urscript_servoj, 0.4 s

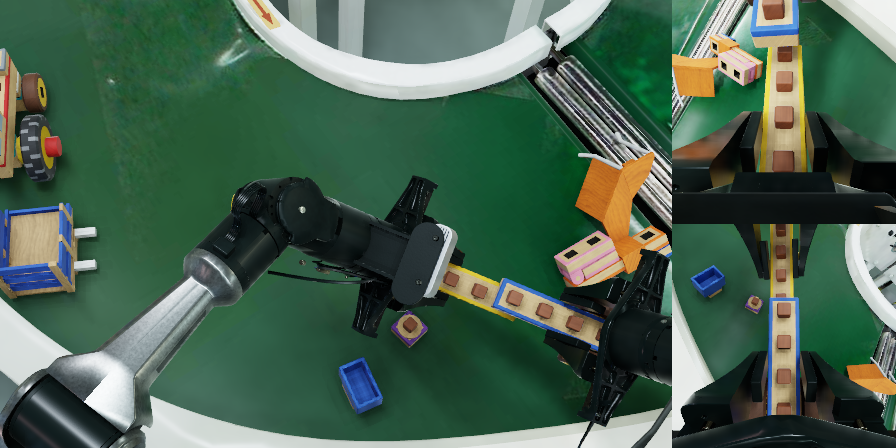R joints 5 87 -69 41 56 86, 346 -139 183, 38 56 -73, 92 -21 32, 31. L joints -25 112 -94 -45 56 105, 379 -23 152, 15 -71 -69, -89 20 -40, 31. Camera 10 22 1019, 42 9 -90, 20 -98 0
servoj([0.0950, 1.5109, -1.2073, 0.7097, 0.9833, 1.5091]) # right
rq_move(143) # right
servoj([-0.4443, 1.9527, -1.6334, -0.7812, 0.9822, 1.8326]) # left
rq_move(143) # left

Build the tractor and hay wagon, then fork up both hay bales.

rq_move(255) # right
servoj([-0.4125, 1.9952, -1.7357, -0.8100, 1.1132, 1.7727]) # left
rq_move(255) # left
